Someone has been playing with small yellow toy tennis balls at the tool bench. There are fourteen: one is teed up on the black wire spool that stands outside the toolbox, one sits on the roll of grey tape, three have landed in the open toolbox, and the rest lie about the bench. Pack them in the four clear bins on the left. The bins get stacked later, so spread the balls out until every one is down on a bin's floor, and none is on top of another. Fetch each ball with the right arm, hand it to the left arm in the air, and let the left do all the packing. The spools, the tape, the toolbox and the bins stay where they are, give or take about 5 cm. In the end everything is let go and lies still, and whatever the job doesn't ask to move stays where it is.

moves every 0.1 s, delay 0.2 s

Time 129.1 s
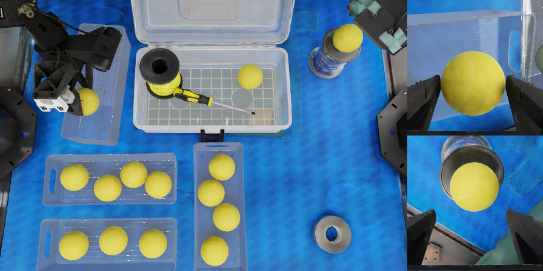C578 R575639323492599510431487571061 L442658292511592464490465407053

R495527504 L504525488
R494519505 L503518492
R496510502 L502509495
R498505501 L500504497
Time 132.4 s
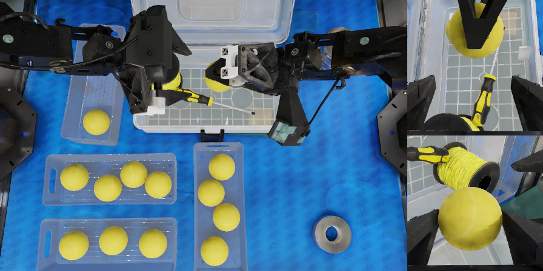C578 R504633300426566514433427487053 L499632300574567512500518402062

R494489501501500503500 L515493502501500497500
R495489501500500503500 L509492502
R495489501500500503500 L507491501
R496491501 L507491501
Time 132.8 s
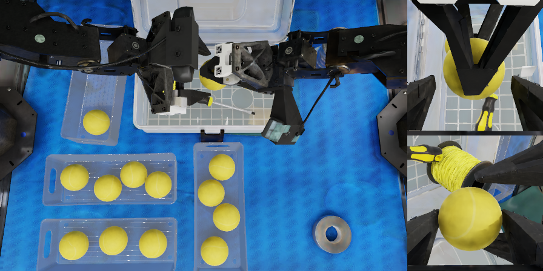C578 R504633300426566514433427487053 L504633300574566512499519402062

R498493502 L506492501
R499495501 L505494500
R500497501 L503496501
R500497501 L501498500
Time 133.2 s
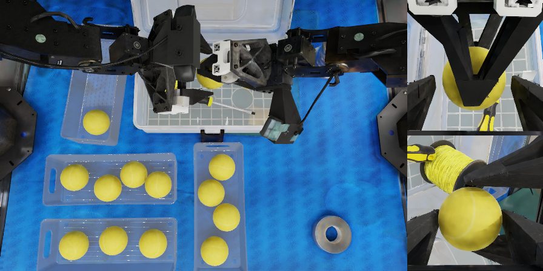C578 R503631300425565514434426486052 L505631300575565512500519402062

R500497501
hold
hold
hold
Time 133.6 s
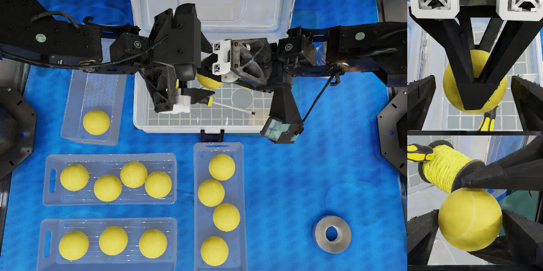C578 R503630300425564514434426486052 L505631300575565512500519402062

hold
hold
L500500500500500500485
L500500500500500500485
L500500500500500500492
